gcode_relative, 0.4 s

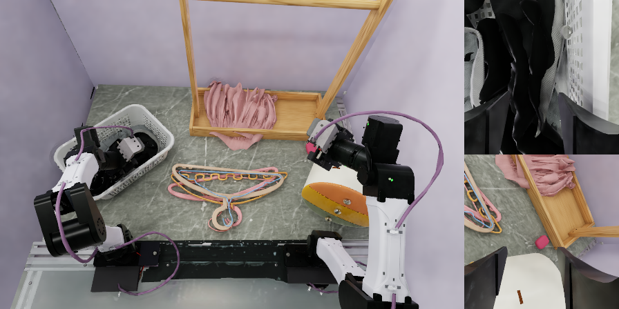R 227 -250 349, 70 51 -49, 71 -46 53, 57. L 291 352 83, 51 -33 -80, -76 -60 -24, 54. Camera -186 10 966, 52 -4 -86, 0 -100 4

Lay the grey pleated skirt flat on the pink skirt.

T1 G91 G1 X0.0 Y0.0 Z0.0 A0.0 B0.0 C0.0 S57.4
T2 G91 G1 X-4.8 Y-2.1 Z-10.8 A1.8 B-2.5 C0.1 S0.0
